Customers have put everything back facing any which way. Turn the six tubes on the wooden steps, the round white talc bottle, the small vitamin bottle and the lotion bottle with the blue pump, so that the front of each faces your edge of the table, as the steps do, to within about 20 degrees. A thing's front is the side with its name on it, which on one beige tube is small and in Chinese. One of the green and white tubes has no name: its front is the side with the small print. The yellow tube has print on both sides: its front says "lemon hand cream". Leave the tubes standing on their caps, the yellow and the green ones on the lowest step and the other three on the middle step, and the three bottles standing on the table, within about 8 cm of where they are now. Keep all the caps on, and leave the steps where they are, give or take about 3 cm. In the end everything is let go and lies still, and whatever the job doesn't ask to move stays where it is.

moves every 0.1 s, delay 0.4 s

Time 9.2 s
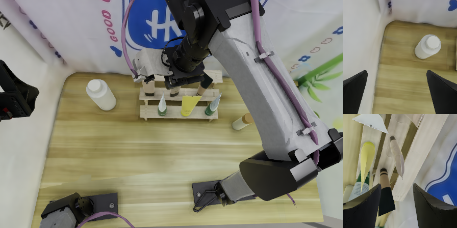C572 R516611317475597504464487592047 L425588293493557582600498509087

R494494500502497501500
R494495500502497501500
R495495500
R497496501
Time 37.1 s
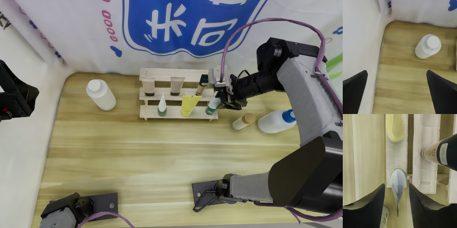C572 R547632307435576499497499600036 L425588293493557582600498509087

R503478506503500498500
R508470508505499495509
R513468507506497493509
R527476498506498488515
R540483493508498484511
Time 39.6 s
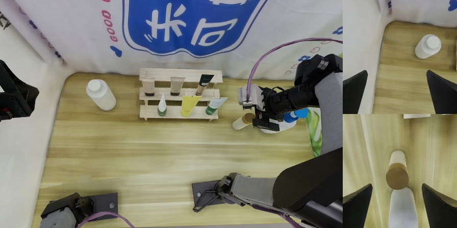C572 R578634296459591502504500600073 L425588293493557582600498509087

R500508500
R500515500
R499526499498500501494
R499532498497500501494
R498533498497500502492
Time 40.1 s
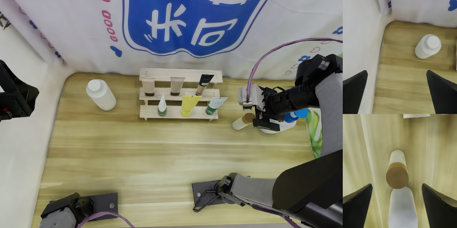C572 R578634296460592502504500600073 L425588293493557582600498509087

R498533497496500502500
R498525497497500502500
R498517497
R498510498498500501494
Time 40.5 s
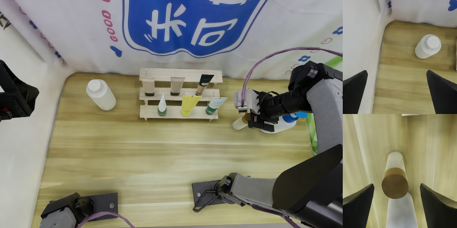C572 R578642297461592504504498600067 L425588293493557582600498509087

R499507499498500501494
R499506499
R499505499
R499505499
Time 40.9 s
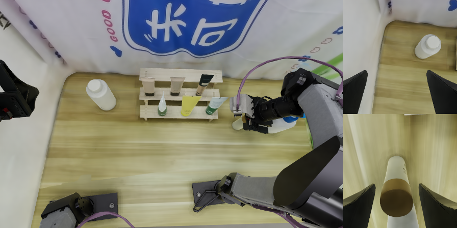C572 R578648296460592503504498600063 L425588293493557582600498509087

R499505499
R499504499498500501494
R499503500498500501494
hold
hold
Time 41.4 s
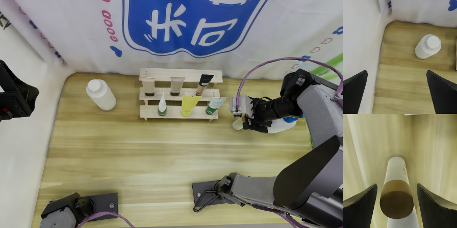C572 R578649296460592503504498600059 L425588293493557582600498509087

hold
hold
R501499501501500500469
R501499501501500500469
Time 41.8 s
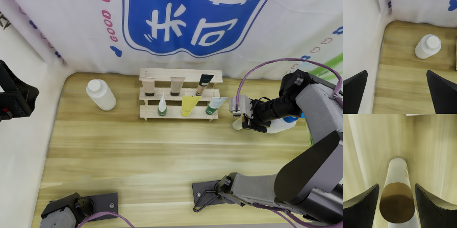C572 R578650296459591502504500600053 L425588293493557582600498509087

R500499501500500500483
R500499501500500500485
R501499502501500499485
R501499502501500500485
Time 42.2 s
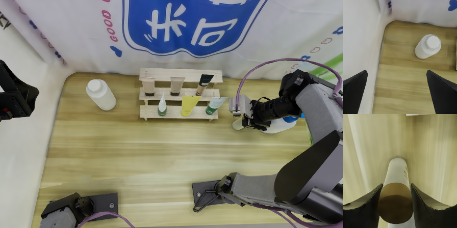C572 R578650296459591502504500600039 L425588293493557582600498509087

R502488504503502499490
R504478508505503498490
R502475508504509499490
R499476506502515500490
R495485499499524502490
R493493495497532504490
R493495494496542504490
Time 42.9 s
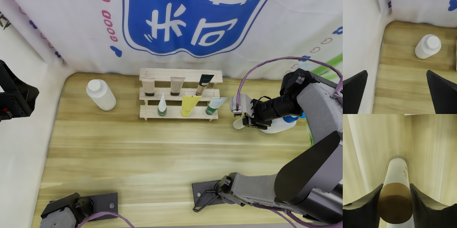C572 R578648297460592503505499600038 L425588293493557582600498509087

R492497491494550505490
R493497492495559504490
R494497493496565503490
R496497492497571503490
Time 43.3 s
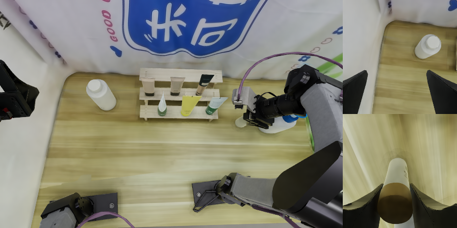C572 R579646297462592510526500597038 L425588293493557582600498509087

R499498492498574503490
R499498493500576504490
R501499494501577504490
R501498496503577504490
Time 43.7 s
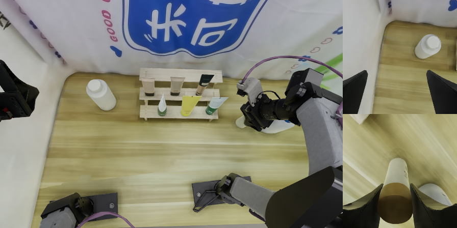C572 R580646297473592529573499569038 L425588293493557582600498509087

R503498498505577504490
R504496502507577504490
R506494506508578503490
R505494507508576503490
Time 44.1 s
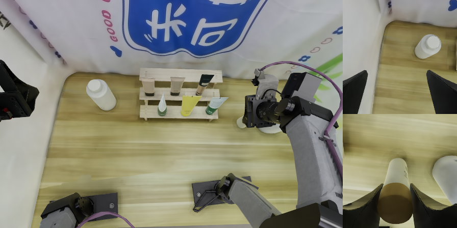C572 R580645296498591542600500505038 L425588293493557582600498509087

R505494508508574503490
R506492510508568500490
R506491511508562499490
R507492510507553497490
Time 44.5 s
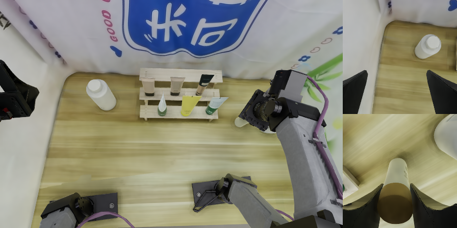C572 R578645296522591535579504439038 L425588293493557582600498509087

R507492509506546497490
R506492508504536496490
R506493507503527496490
R505500501501518496490
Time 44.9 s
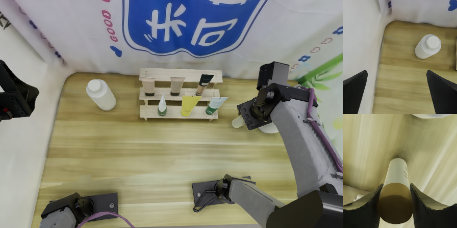C572 R576646296535593514528504404038 L425588293493557582600498509087

R503507494499512496490
R503507495499507496490
R503508495499504496490
R505507493499503496490
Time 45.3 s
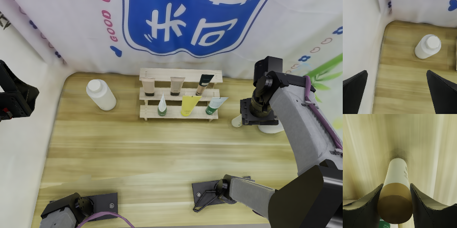C572 R576646297537593500494503400038 L425588293493557582600498509087

R507506493499502496490
R507504494498502496490
R506502494499502496490
R506502495499501496490
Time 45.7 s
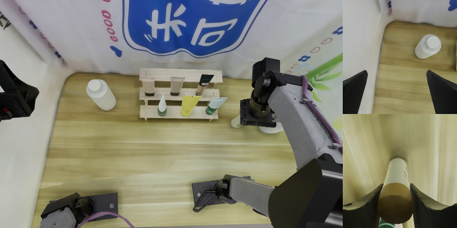C572 R576648296537593498487503401038 L425588293493557582600498509087

R505502495499501496490
R505501495499501496490
R506501495499501496490
R505500496499501497490
R503499498
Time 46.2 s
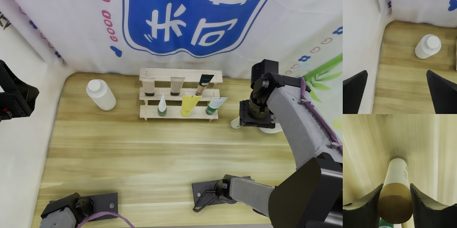C572 R576649296537593497487502401038 L425588293493557582600498509087

R502499500
hold
hold
hold
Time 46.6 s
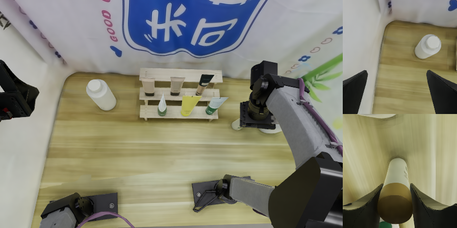C572 R577650295539592496487501401038 L425588293493557582600498509087

hold
R499499500501500500525
R499499500501500500525
R500499500500500500519
hold
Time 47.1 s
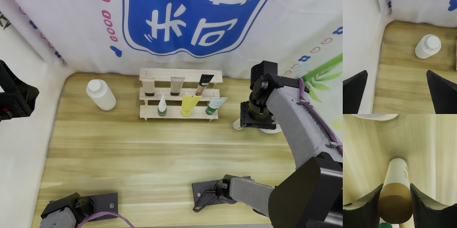C572 R578649295540591496487501401038 L425588293493557582600498509087

hold
hold
R500484504503500500500
R501468508506500499500
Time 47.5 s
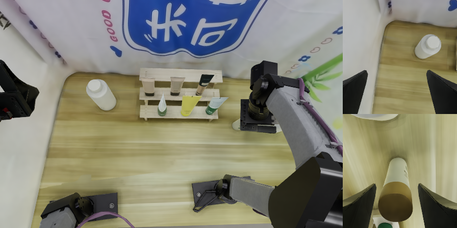C572 R578649295540591496486502401062 L425588293493557582600498509087

R501457509505495500508
R501453510504491500508
R502460505497485503509
R504467502492479505505
R507474503489470507500
R507481504486462509500
